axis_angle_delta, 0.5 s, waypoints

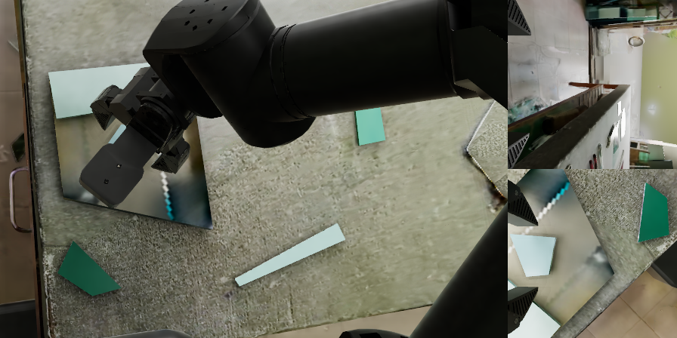R 341 -135 51, 0 0 -100, 69 73 0, 75. L 584 235 75, 94 -14 -30, -15 -99 1, 108. Camera 158 -1 845, 16 -34 -93, -13 -94 33

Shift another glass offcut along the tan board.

right position: 0.0 -0.1 -1.8; rotation: -0.93 0.36 -0.05 0.5; gripper: 4.9
